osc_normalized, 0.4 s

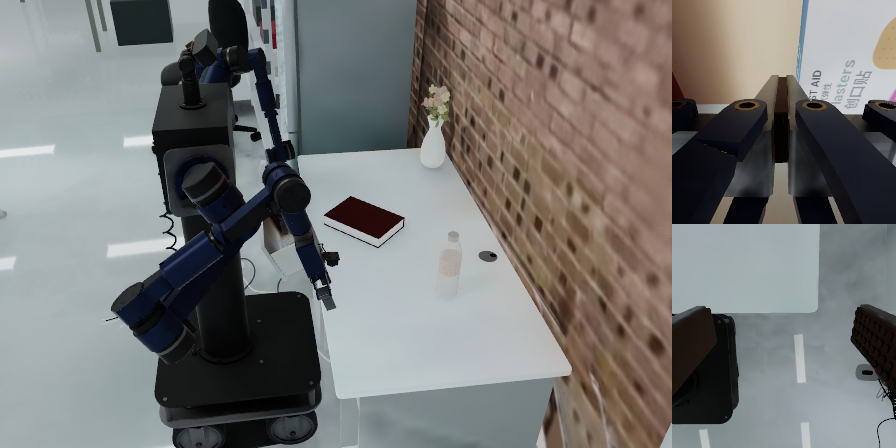R 239 -505 252, 29 1 -96, -1 -100 -1, 75. L 189 505 -266, 12 -9 -99, -1 -100 9, 0. Camera 105 -1553 1169, 12 82 -56, 99 -14 0

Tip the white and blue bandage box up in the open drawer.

[0.000, 0.000, 0.000, 0.000, 0.000, 0.000, -0.99, 0.047, 0.031, -0.084, 0.003, -0.002, 0.001, 1.00]
